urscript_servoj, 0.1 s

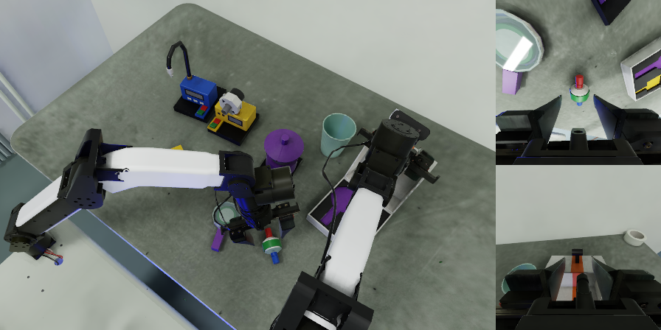R joints 8 118 99 -9 13 8, 610 -270 194, 87 -13 -48, -15 -99 0, 48. L joints -50 137 124 -62 11 -98, 311 -127 52, -3 -32 -95, 73 -65 20, 61. Camera 80 -241 821, 40 29 -87, 59 -81 0
servoj([0.1374, 2.0524, 1.7295, -0.1576, 0.2318, 0.1335]) # right
rq_move(118) # right
servoj([-0.8780, 2.3958, 2.1697, -1.0873, 0.1989, -1.7075]) # left
rq_move(79) # left

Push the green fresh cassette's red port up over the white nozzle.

rq_move(117) # right
servoj([-0.8858, 2.4541, 2.1852, -1.0453, 0.1966, -1.7221]) # left
rq_move(77) # left
